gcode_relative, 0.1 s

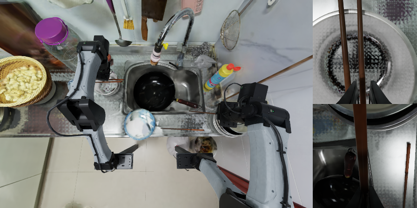R 240 -301 172, 18 -4 -98, -98 11 -18, 6. L 466 293 107, 3 33 -94, 100 -2 2, 14. Camera 151 0 704, 25 -1 -97, 0 -100 1

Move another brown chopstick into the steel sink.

T1 G91 G1 X5.4 Y21.9 Z-10.7 A0.7 B-1.6 C1.5 S0.0
T2 G91 G1 X-1.4 Y-7.3 Z8.5 A-1.0 B0.2 C-6.3 S13.1
